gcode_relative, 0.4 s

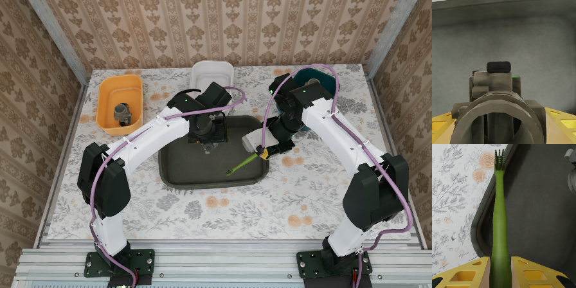R 269 -108 187, -9 46 -88, 86 48 16, 16. L 341 39 152, 33 -10 -94, -4 -99 9, 59. Camera -154 -19 956, 50 4 -86, 1 -100 -5

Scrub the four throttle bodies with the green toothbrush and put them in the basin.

T1 G91 G1 X-29.0 Y12.2 Z27.2 A-12.8 B-12.6 C9.3 S0.0
T2 G91 G1 X27.2 Y36.9 Z-21.6 A3.4 B-3.0 C4.3 S17.8
